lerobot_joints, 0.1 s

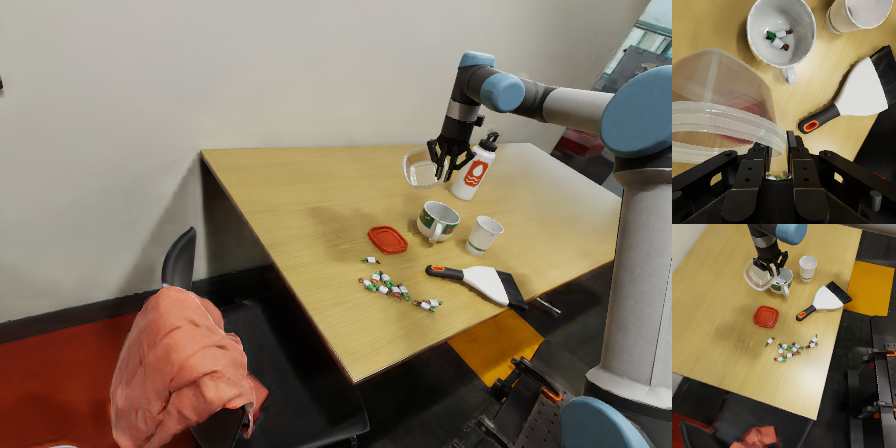R joints -217 -55 69 -99 -98 43, 620 -343 255, -16 -5 -98, -97 -18 17, 14. Camera 296 644 661, 42 -71 -56, -71 -64 29
{"j1.pos": -216.9, "j2.pos": -54.6, "j3.pos": 69.1, "j4.pos": -98.9, "j5.pos": -98.3, "j6.pos": 42.9, "grip.pos": 16}

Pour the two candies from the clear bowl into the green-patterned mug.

{"j1.pos": -216.5, "j2.pos": -53.7, "j3.pos": 68.7, "j4.pos": -98.0, "j5.pos": -97.6, "j6.pos": 42.0, "grip.pos": 0}
